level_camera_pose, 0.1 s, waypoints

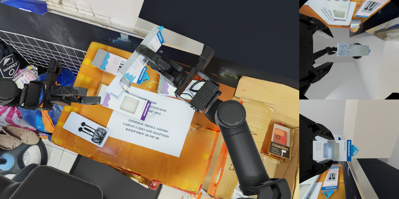R -22 765 319, -75 21 63, 25 97 -3, 80. L -170 798 183, 97 -23 -6, -23 -97 3, 99. Camera 1001, 0 98 21, 100 0 0
R495691330425521563525597497080 L458700296597477494477403503099

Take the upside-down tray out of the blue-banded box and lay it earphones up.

R494691330425520563524597497066 L469697301597477493477403502100
